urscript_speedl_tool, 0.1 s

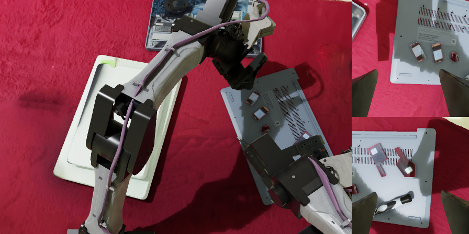R 229 781 154, 60 72 36, 36 17 -92, 87. L 104 783 408, 66 74 10, 39 -24 -89, 87. Camera 881, -7 93 35, 100 7 0

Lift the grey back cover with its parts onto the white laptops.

speedl(in_tool([-0.021, 0.016, 0.023, -0.07, 0.02, 0.09]), a=5) # right
rq_move(0) # right
speedl(in_tool([0.001, -0.005, 0.056, -0.08, -0.02, 0.06]), a=5) # left
rq_move(0) # left
